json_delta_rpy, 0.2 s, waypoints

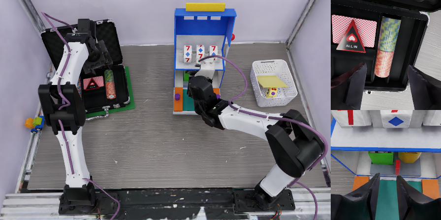R 410 -90 168, 96 0 -30, -2 -100 -6, 25. L 511 290 130, 45 6 -89, 36 -93 12, 62. Camera -168 15 970, 49 1 -87, -1 -100 -2

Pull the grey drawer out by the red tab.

{"right": {"position": {"x": -4.6, "y": -11.9, "z": -31.3}, "rotation": {"roll": -3.3, "pitch": 3.3, "yaw": -1.9}, "grip": 0.27}, "left": {"position": {"x": -18.6, "y": -12.7, "z": -28.3}, "rotation": {"roll": 5.3, "pitch": 5.9, "yaw": -10.6}}}
